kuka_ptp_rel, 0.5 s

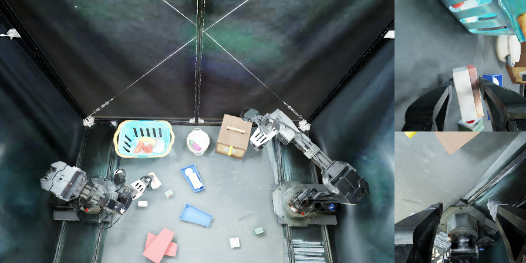R joints -50 -13 11 1 94 -1, 209 -282 251, -3 -2 -100, 67 -74 0, 61. L joints -22 2 69 -97 -59 -45, 99 219 54, 75 -41 -53, 26 -55 79, 34. Camera -222 7 1252, 43 -1 -90, 1 -100 2

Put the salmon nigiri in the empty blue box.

R: GRIP(61.8)
L: PTP_REL {A1 -2.66, A2 7.46, A3 -1.04, A4 -0.89, A5 -3.60, A6 -2.39}
L: GRIP(23.3)
